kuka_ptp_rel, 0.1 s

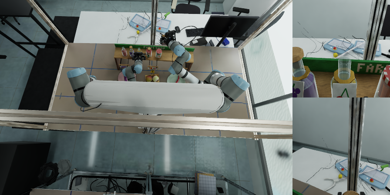R joints 51 -46 111 -69 83 40, 664 -96 544, 83 36 -43, 39 -92 0, 32. L joints -32 -126 -107 -100 -56 -68, 615 141 317, 87 3 -50, 4 -100 0, 58. Camera -233 23 1540, 29 2 -96, 4 -100 -1

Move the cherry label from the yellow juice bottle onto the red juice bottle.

R: GRIP(17.7)
L: PTP_REL {A1 -0.11, A2 -0.08, A3 0.24, A4 -0.18, A5 -0.12, A6 0.06}
L: GRIP(57.6)
